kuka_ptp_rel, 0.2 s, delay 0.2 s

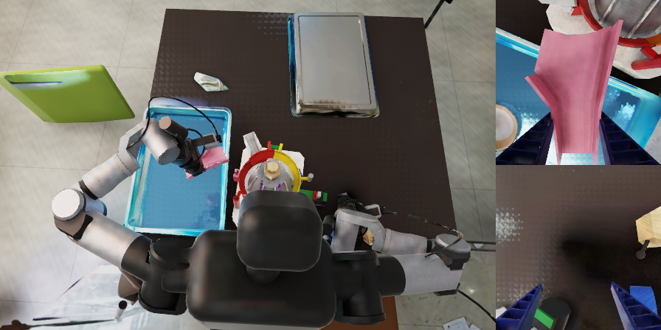R joints -20 -75 56 -146 -10 89 66, 264 -321 106, 46 -34 -82, -88 -27 -39, 79. L joints -52 79 -35 -116 93 76 108, 366 202 248, 15 -34 -93, -92 -39 0, 48. Camera -47 22 1341, 35 2 -94, 4 -100 -1

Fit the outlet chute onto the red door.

R: PTP_REL {A1 5.18, A2 1.31, A3 5.97, A4 1.67, A5 13.41, A6 1.85, A7 2.52}
R: GRIP(80.6)
L: PTP_REL {A1 -4.96, A2 -5.09, A3 -2.17, A4 3.88, A5 0.37, A6 4.59, A7 5.31}
L: GRIP(4.3)
